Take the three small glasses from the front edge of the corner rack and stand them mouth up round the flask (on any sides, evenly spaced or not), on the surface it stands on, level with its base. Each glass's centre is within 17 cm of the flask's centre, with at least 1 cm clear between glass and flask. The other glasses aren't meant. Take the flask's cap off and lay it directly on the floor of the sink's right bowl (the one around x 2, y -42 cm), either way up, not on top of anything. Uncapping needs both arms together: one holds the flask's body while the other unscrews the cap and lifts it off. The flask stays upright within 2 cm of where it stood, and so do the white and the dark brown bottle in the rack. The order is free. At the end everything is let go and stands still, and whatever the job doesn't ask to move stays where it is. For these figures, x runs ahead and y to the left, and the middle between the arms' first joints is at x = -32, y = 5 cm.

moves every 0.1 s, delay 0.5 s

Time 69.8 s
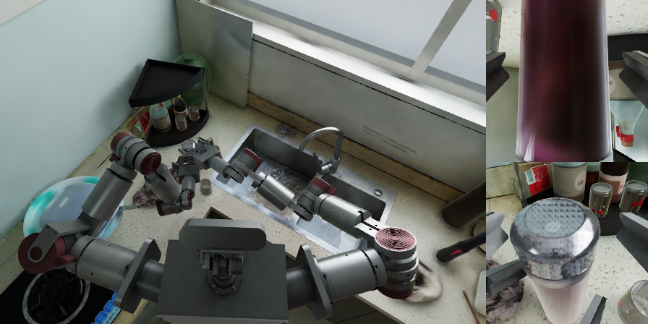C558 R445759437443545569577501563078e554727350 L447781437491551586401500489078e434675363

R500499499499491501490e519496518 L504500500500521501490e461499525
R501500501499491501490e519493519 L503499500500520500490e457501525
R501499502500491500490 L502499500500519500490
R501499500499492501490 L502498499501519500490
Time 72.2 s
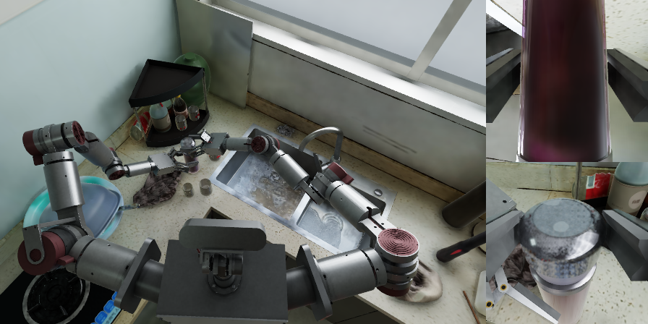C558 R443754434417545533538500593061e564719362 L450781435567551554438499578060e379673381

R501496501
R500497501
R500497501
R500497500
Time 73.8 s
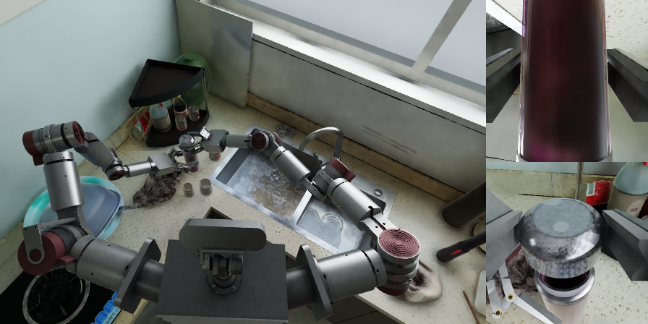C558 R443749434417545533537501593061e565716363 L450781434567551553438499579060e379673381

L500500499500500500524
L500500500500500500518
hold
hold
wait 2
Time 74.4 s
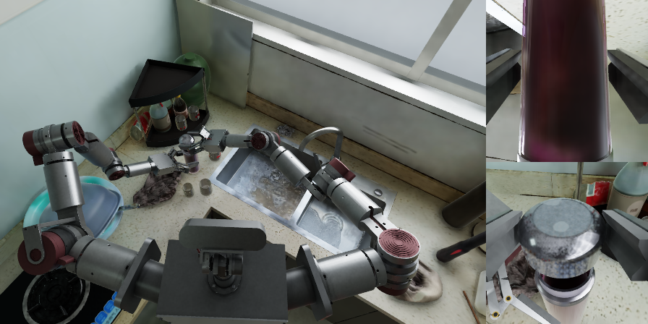C558 R443748434417545533537501593061e565716363 L450781434567551553438499579071e379673381

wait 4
L492496494e498494498
L477486481500501501500e493481494
L468475474e490471490
L476473481501499499500e491475490
L490484493e495488495
L498495499
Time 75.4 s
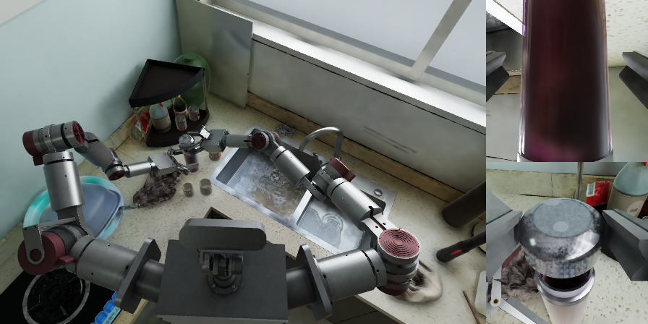C558 R443748434417545533537500593061e565716363 L450781434568551553438500579082e378672381

hold
hold
hold
R501499498e501500501
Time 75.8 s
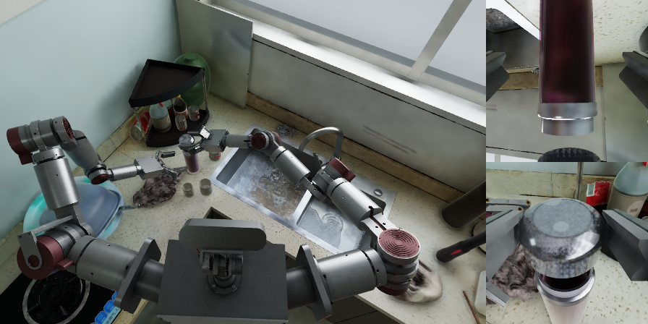C558 R443748434417545533537500593061e565716363 L440774426568551553438500579082e375665379

R504497493498498499490e505500503
R508496486496496498490e509499505
R514496480495496496490e514500508
R522498475495496493490e519500510
R531504471495496490490e523500511
R542510469494497487490e527499511
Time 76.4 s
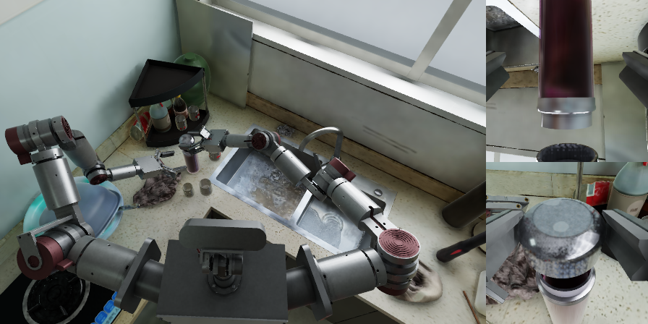C558 R443749432417546531536501593061e567716364 L440773426568551553438499579082e375664378

R554517470494499484490e530498511
R565523472495501481490e532497511
R575528476496504479490e533497510
R584529481498508478490e534497508
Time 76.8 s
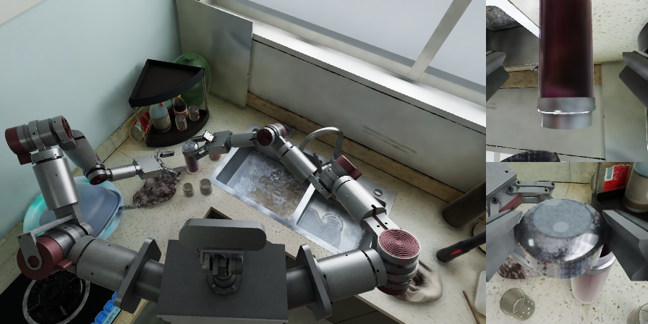C558 R449747423419554523532508595061e572716366 L440773426568551554438499579082e375664378

R591528487500511477490e534496507
R594525492502512478490e533495505
R592520496504514480490e531496503
R587515499505514482490e528496502
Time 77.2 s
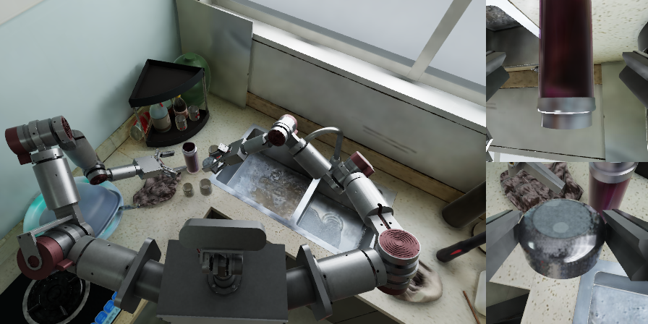C558 R472755408434573516534510594061e584715370 L440773426568551554438499579082e375664378

R577509500506513484490e523495501
R565505501506512487490e519496500
R547501501505508491490e515497500
R528500501503505495490e510498500
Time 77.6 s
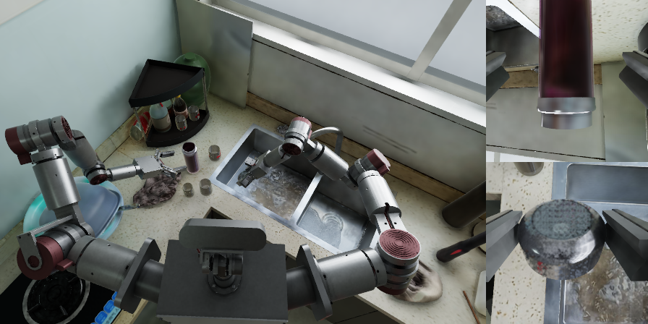C558 R513767400467591524553497585061e598713372 L440773426568551554438499579082e375664378

R511500501e505500500
R502500501
hold
hold
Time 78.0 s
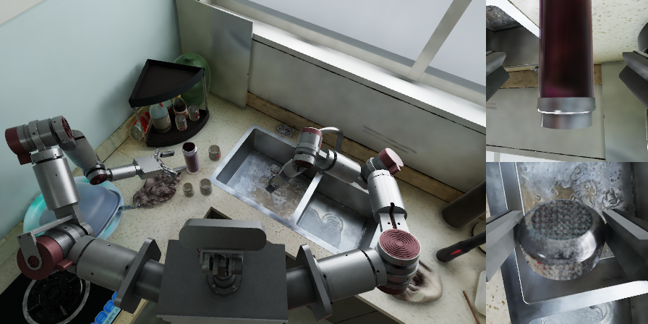C558 R540770398490594534564480574061e606712372 L440773426568551554438499579082e375664378

hold
R516509505500506499490e507506498
R557531514499524496490e522522492
R608554517500543490490e539537482
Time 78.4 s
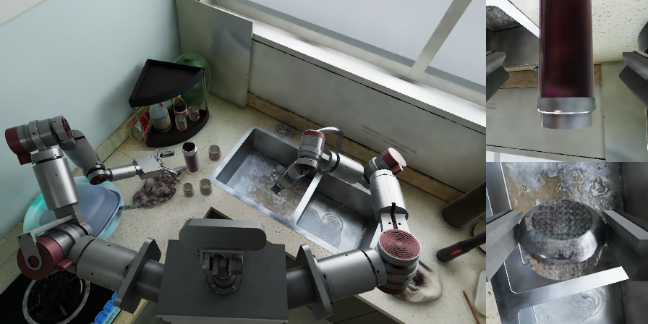C558 R543770399492593535565478573061e609713371 L440773426568551554438499579082e375664378

R646564506503553484490e549544472
R595539497502531488490e532527481
R595529485503529486490e531521478
R613525478508536484490e536521473
R594518476506527485490e531516476
R540506488502510493490e513506489
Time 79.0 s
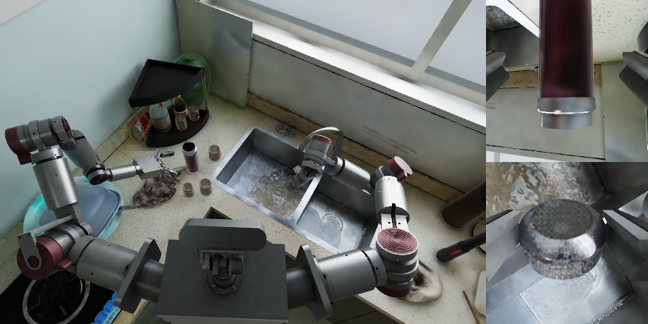C558 R574784403517592534588470538061e617720367 L440773426568551554438499579082e375664378

R508501496
hold
hold
hold
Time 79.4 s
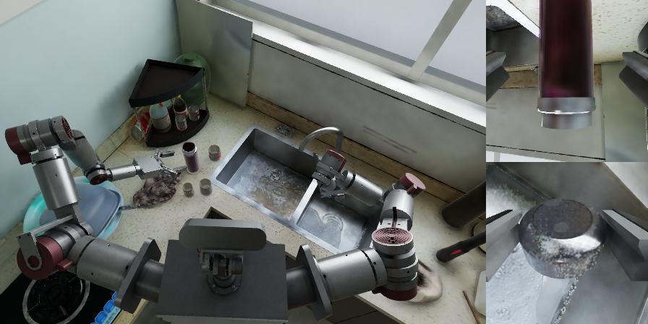C558 R621797394554581523584448488061e631730357 L440773426568551554438499579082e375664378

R499503502501502501490e499502499
R498510505505506502490e497508496
R496520509509512504490e494516492
R497529511513518506490e491524487
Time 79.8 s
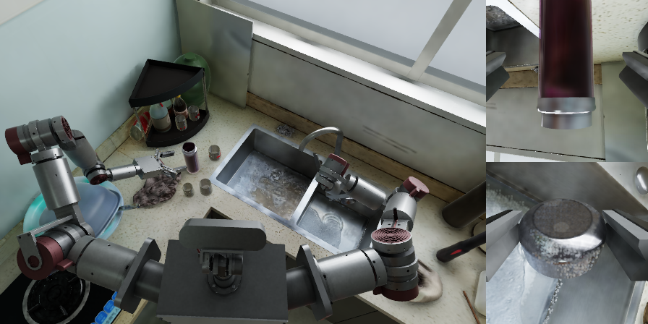C558 R622797393554581522584447487061e633732355 L440773426568551554438499579082e375664378

R500536510516522506490e489530481
R506541507518524505490e487534476
R513544502519526504490e486535471
R520546495519526502490e486535466
R527545487518525500490e486533463
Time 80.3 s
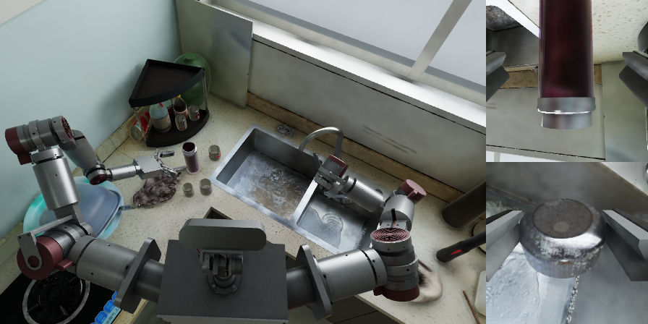C558 R621802397554580524583453470061e632736353 L440773426568551554438499579082e375664378

R532542479517523498490e487530461
R534537474515520496490e488525461
R533532471512516496490e489521463
R529525472510512496490e492516468
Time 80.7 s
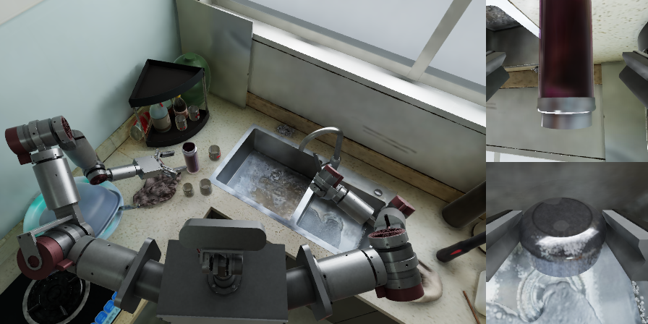C558 R627820401560575526562476426061e626750341 L440773426568551554438499579082e375664378

R522519475507508496490e494511476
R513511484503504497490e496506486
R505505493e498502494
R501501498
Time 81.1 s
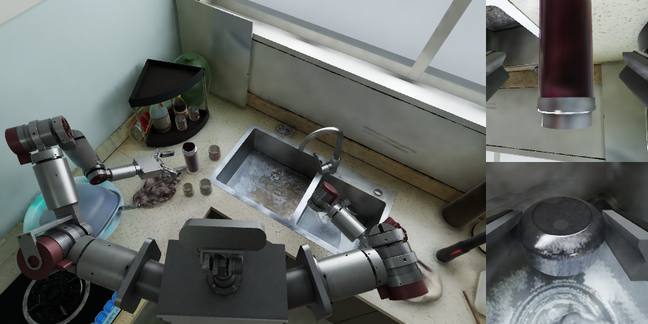C558 R640835392571566524536495407061e620761328 L440773426568551554438499579082e375664378

hold
hold
hold
R500502500
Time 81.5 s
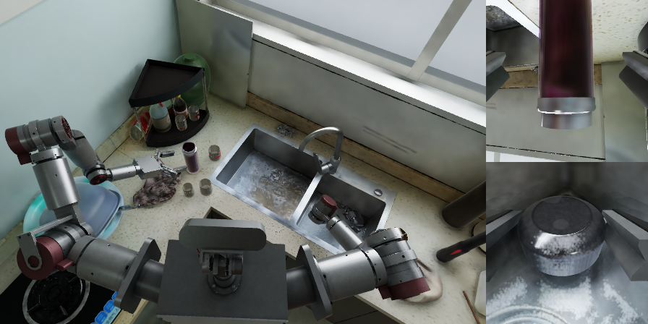C558 R646840385576561522528499404061e618764320 L440773426568551554438499579082e375664378

R499503500
R499504500
R500504500
R500503500
R500503500
R500502501
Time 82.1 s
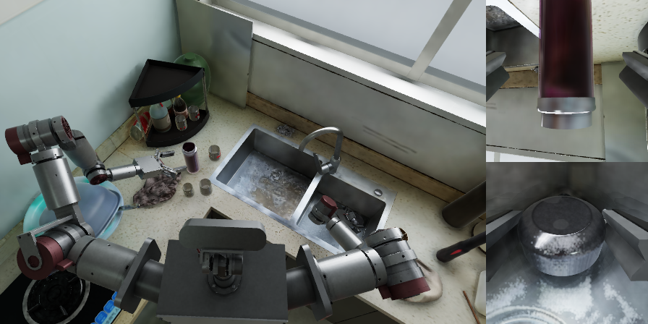C558 R646840385576561522528499404061e618764320 L440773426568551554438499579082e375664378

R499502500
R500502500500501501490
R500502500
R500502501
